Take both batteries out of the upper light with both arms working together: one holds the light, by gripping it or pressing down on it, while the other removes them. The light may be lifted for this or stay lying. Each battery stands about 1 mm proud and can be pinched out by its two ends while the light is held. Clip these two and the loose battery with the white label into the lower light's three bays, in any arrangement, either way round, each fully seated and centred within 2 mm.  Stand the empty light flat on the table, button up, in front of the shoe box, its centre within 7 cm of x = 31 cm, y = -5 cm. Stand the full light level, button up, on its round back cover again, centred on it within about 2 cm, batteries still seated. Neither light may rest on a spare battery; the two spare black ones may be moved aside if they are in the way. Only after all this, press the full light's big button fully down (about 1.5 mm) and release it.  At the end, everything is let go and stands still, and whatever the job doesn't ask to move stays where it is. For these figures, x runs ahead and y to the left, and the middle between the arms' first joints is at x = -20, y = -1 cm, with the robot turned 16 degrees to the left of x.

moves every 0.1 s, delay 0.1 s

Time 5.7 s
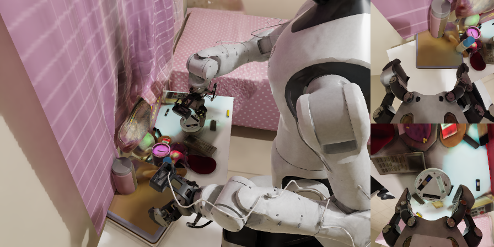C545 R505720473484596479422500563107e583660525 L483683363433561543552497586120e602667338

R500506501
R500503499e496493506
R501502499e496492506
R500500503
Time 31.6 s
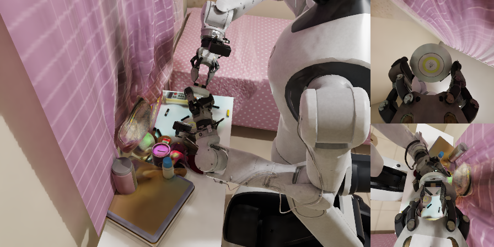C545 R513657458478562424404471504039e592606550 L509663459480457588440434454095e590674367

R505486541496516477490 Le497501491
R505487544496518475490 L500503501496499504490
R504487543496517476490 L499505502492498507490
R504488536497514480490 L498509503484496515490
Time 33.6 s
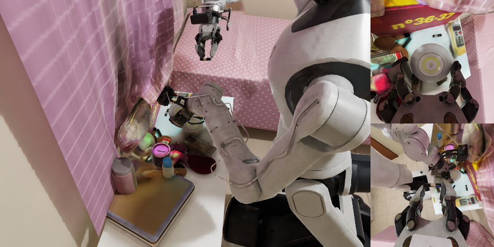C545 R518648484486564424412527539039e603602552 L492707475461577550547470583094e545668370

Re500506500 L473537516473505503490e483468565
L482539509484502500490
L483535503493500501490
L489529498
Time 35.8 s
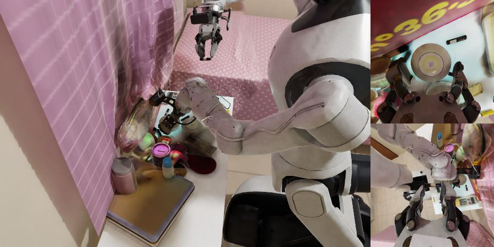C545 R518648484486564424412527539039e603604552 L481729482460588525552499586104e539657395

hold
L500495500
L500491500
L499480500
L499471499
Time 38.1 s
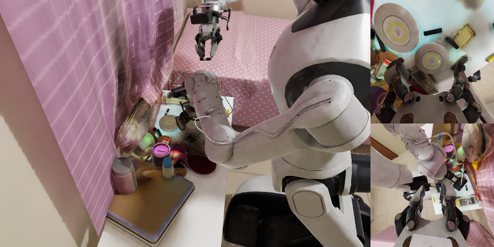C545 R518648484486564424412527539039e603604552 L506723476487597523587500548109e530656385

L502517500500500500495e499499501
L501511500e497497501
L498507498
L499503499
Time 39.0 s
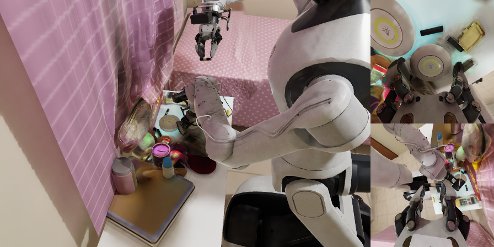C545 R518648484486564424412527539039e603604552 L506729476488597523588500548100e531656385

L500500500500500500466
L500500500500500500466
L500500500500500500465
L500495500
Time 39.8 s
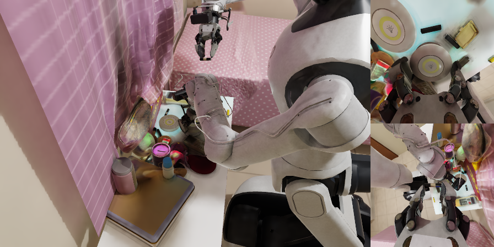C545 R518648484486564424412527539039e603604552 L507723475489596524587498550095e530656382

L503457494525487496490
L506460488530484493490e519524437
L508459489532483492490e533525441
L507462487531484489490
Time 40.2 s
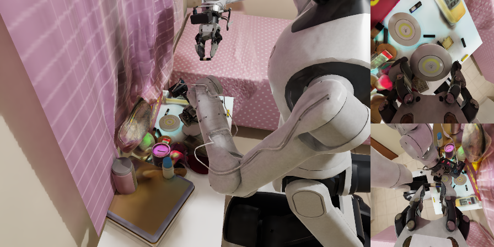C545 R518648484486564424412527539039e603604552 L508706473487583554575472560095e534662363

L507465488531486485490
L503469488530487482490
L502471488529489479490
L500473489528491477490
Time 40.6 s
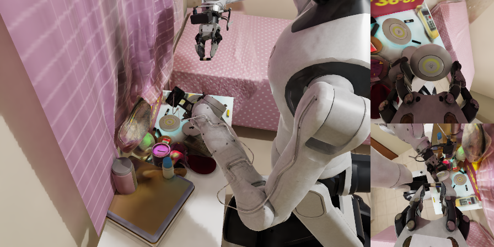C545 R518648484486564424412527539039e603604552 L511691470491555583553432551095e552670348

L498475489527491476490
L498476490526493475490e542509507
L498478490526495475490e537507512
L497479490526497474490
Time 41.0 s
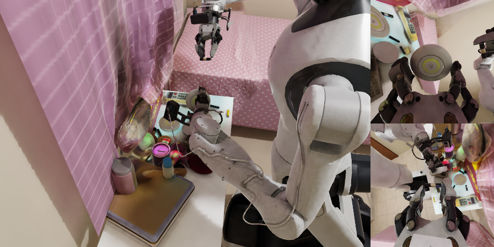C545 R518648484486564424412527539039e603604552 L511680466496521598519404521095e567674347

L497482491526500474490
L496482492525502474490
L496484492525504473490
L496484493525505474490
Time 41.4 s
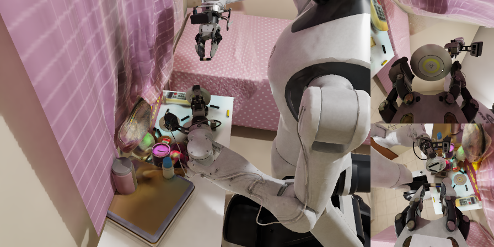C545 R518648484486564424412527539039e603604552 L511671463499484599480403484095e575675353

L496486494523506475490
L496487495519505479490
L496489496516504483490e505500521
L497492497511503488490e504500515
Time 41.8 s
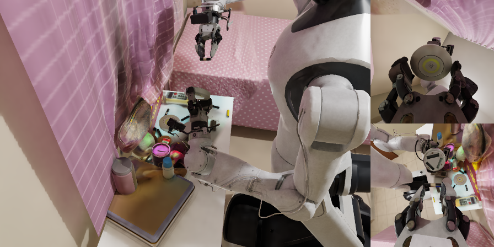C545 R518648484486564424412527539039e603604552 L510665460496455589448425460095e577676361

L498496498507502492490
L499498499504501497490
hold
L498498500
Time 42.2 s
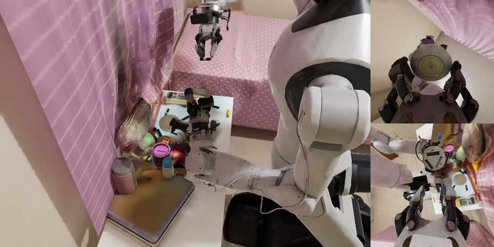C545 R518648484486564424412527539039e603604552 L510664459494448585439434455095e578676365

L499497499
L499498499
hold
hold
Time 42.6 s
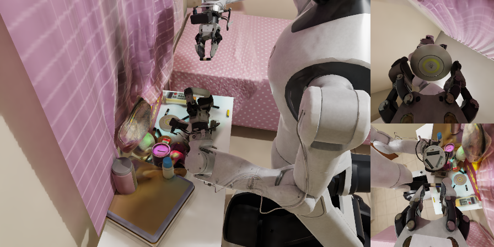C545 R518648484486564424412527539039e603604552 L509663459494447585440434455095e578676365

hold
R498502497501497503490 L500500500499501498490
R497504494502494507490 L500500500499503496490
R494509488503488514490 L500500500498506493490
R493513483504483519490 L500501501498509489490
R493516480505481520490 L501500501498509490490
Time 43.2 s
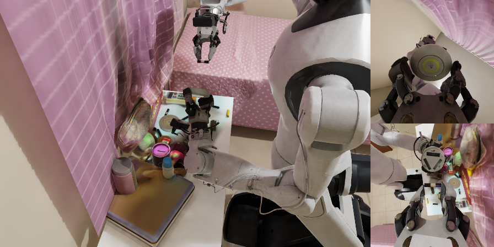C545 R516651482485565425405511529039e601604551 L509663459495449586432439460095e577676364

R492517479505480521490 L501501501498508492490
R492517478504479522490 L500500500498505495490
R493517479505479522490 L500500501499503496490
R494517479504482519490
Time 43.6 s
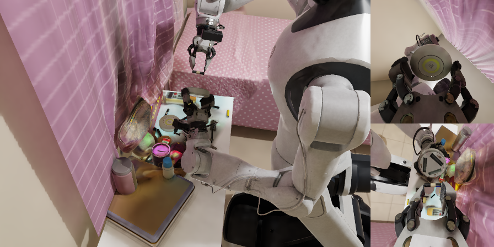C545 R511657474484565426403477500039e594605551 L509663459498451587423445467095e576676363

R494516479503485516490
R497514482502491509490 Le497500495
R499511484500497502490 Le497500495
R500508489e491493497
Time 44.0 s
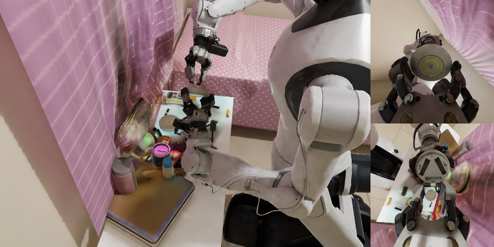C545 R509663467484566426410460484039e589608550 L509663459497451587422447468095e575676363

R500506493e493490498
R500502497
hold
hold
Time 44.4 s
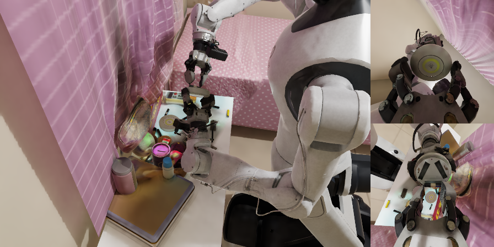C545 R509665465485566426410460483039e586606549 L509663460498451587422446468095e575676362

hold
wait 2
R499501499501499500490
R498503497
R498504497
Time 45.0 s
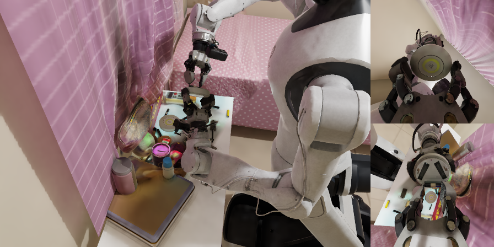C545 R508665464485566426410460482039e586606549 L509664460498452587422447468095e575676362

R499505497
R500506496e495492498
R500506495e494490497
R499502497
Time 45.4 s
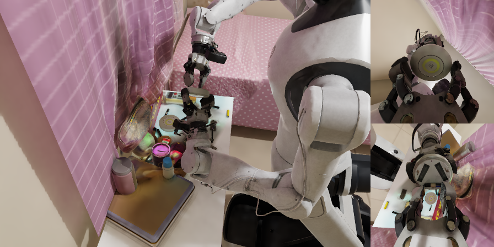C545 R508667463485566426410460482039e584605548 L509664459497452588422446468095e575676362

hold
hold
hold
R499500500500500501514
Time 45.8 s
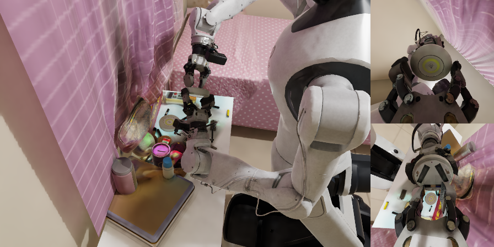C545 R508667462486566426410460482039e583603548 L509664460497452588422446468095e575676362

R499500500500500501508
R500500501500500500505
R502501501
hold
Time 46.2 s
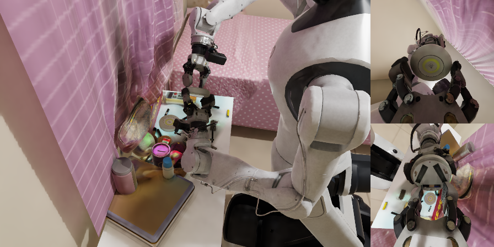C545 R507667462485566426410460482047e583603548 L510664460498452587422446468095e575676362

hold
R501498504
R502495507
R506488517501501499500
R512482526502503498500
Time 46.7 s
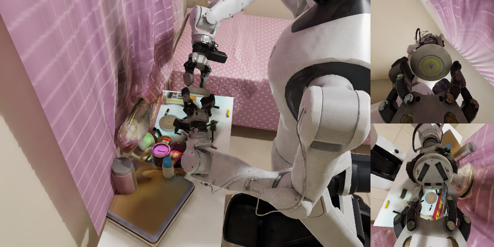C545 R509666464486567427410461482047e585603548 L510663460498451587422447468095e575676362

R519486534505506495500
R525494538508509493500e537493507
R523519536511512491500e528495504
R519540534512514489500
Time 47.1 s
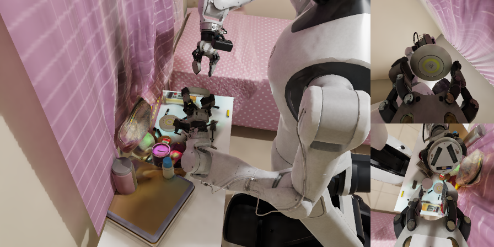C545 R517664479486575435405471488047e597602551 L510663460498451587422447468095e575676362

R518552532513515487500
R517554531513515488500
R518555530513516489500
R520556530513517489500
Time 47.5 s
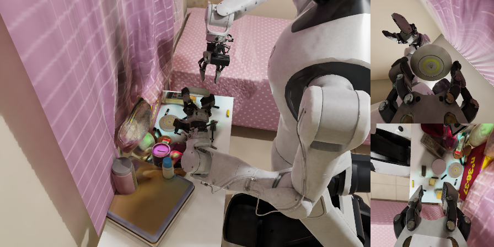C545 R524685493487588454401488506047e600602551 L509663460498451587422447468095e575676362

R521557530513517489500
R520557530513517490500
R517554525511514492500
R515551519509510493500
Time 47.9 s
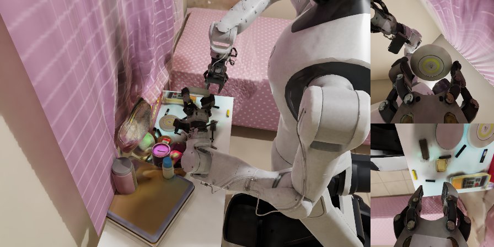C545 R531707505490596474404498529047e598605551 L509663460498451587422447468095e575676362

R509541511505505496500e484515498
R505531504502501498500e489515498
R501520500
R500513499
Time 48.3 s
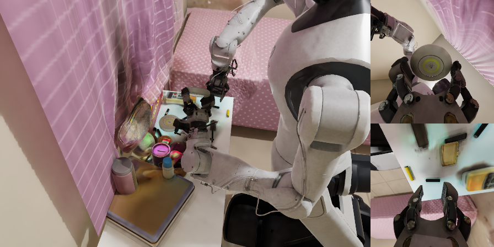C545 R534722509493598481406500535047e592609550 L509663460498451587422447468094e575676362

R499506500
hold
hold
hold
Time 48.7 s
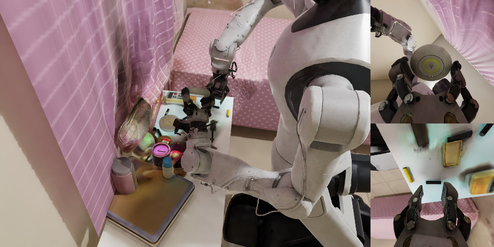C545 R534724509493598481406500535047e590610550 L509663460498451587422447468094e575676362

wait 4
R499504500
R499507501
R500508501
R501506501
R501506501
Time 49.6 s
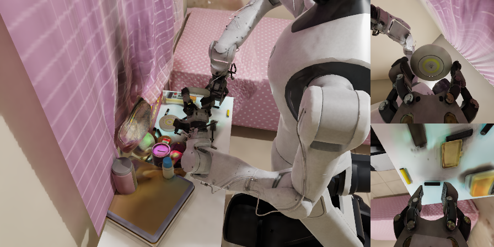C545 R533726509493598481406500535047e589611550 L509663460498451587422447468094e575676362

R501507501
R501508500
R501505500
R501502500
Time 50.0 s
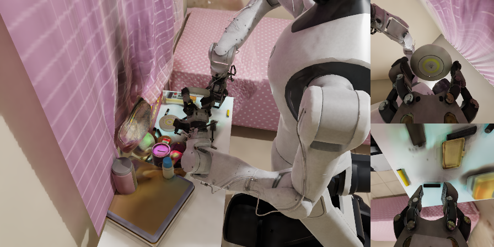C545 R533729509493598481406500535047e588612549 L509663460498451587422447468094e575676362

hold
hold
hold
R501500500500501500480
R501500500500501500480
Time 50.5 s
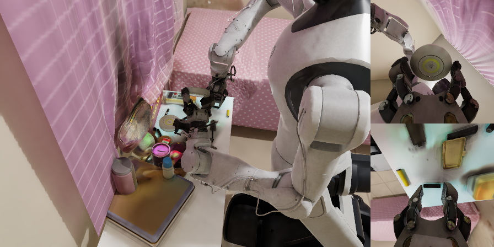C545 R533729509493598481406500535043e587612549 L509663460498451587422447468094e575676362

R501500500500500500486
R501500500500500500487
R501500500500500500487
R501494500
R500488500
R497473497498501500490
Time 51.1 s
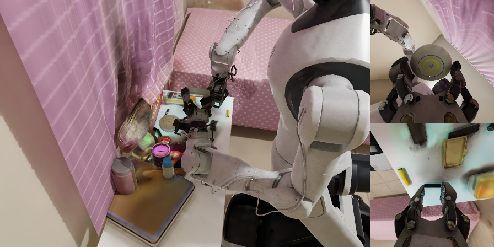C545 R534728509493598481406500535040e589611550 L509663460498451587422447468094e575676362

R495461495497502500490
R485449485492504502490
R480442476487505503490
R477438472485506503490e518496503
